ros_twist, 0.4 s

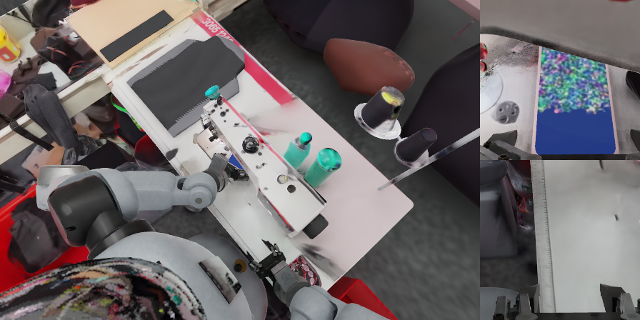R 197 7 130, 6 64 -77, 99 -10 0, 56. L 353 272 82, 64 20 -74, 29 -96 0, 102. Camera 118 -10 1069, 23 27 -94, 76 -65 0

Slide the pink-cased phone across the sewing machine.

right_twist: {linear: {x: 0.000, y: 0.000, z: 0.000}, angular: {x: 0.00, y: 0.00, z: 0.00}}
right_gripper: {position: 0.056}
left_twist: {linear: {x: -0.001, y: -0.003, z: -0.001}, angular: {x: 0.00, y: 0.00, z: 0.00}}
left_gripper: {position: 0.056}
